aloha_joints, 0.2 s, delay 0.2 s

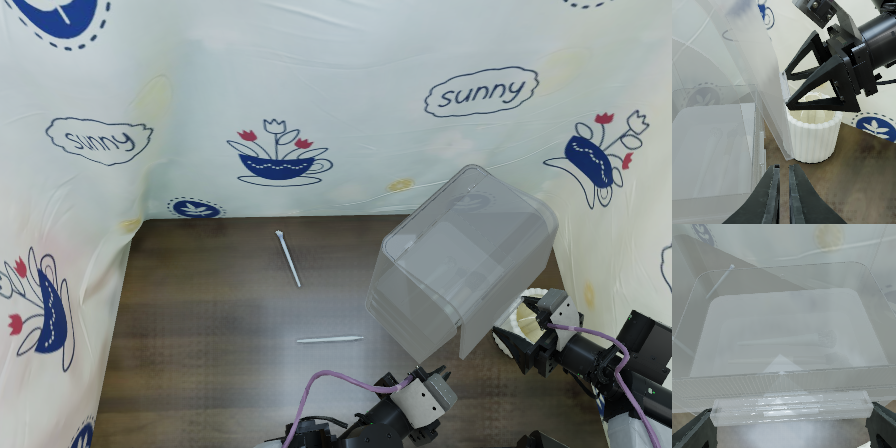R joints -30 50 37 -45 -57 -52, 235 -284 218, 67 58 -46, 65 -76 -2, 74. L joints -82 88 49 26 -27 -6, 139 -132 263, 57 -80 -20, -81 -58 0, 5. Camera 60 40 938, 45 -3 -89, -3 -100 2
[-1.431, 1.532, 0.864, 0.448, -0.480, -0.098, 0.05, -0.522, 0.864, 0.646, -0.791, -0.992, -0.906, 0.83]

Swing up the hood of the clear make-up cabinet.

[-1.431, 1.532, 0.864, 0.448, -0.480, -0.098, 0.05, -0.579, 0.941, 0.969, -1.226, -0.926, -1.105, 0.80]
